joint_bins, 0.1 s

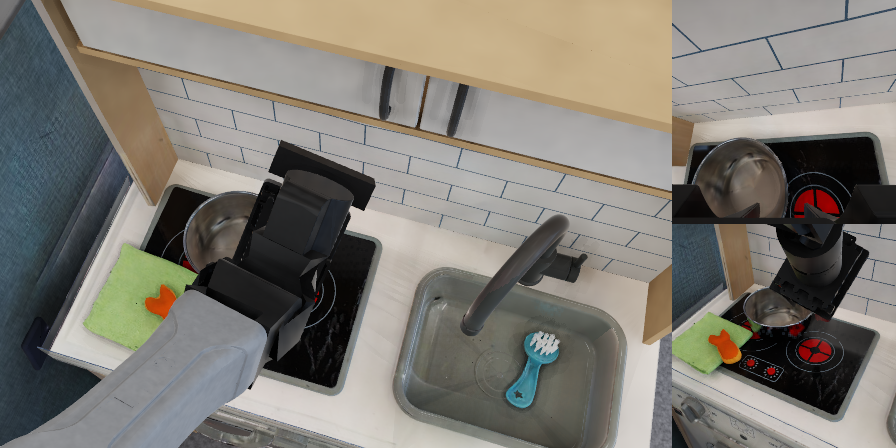R joints -11 99 60 -12 -19 2, 409 -20 134, 66 20 -73, 0 -96 -27, 39. Camera 159 -163 823, 40 12 -91, 29 -96 0

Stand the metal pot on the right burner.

128 131 128 130 128 128 138
